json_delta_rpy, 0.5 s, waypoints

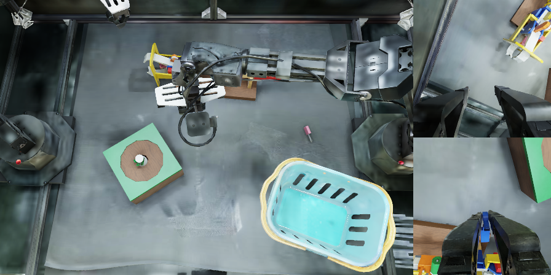R 70 55 113, -10 7 -99, -21 97 9, 6. L 285 235 192, -2 1 -100, -88 -47 1, 36. Camera -248 -5 862, 32 2 -95, 2 -100 -2

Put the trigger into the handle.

{"right": {"position": {"x": -14.3, "y": -40.3, "z": 10.0}, "rotation": {"roll": -1.8, "pitch": -4.8, "yaw": 22.1}, "grip": 0.00}, "left": {"position": {"x": 2.1, "y": -4.0, "z": 4.0}, "rotation": {"roll": -0.2, "pitch": -0.6, "yaw": 65.2}, "grip": 0.59}}
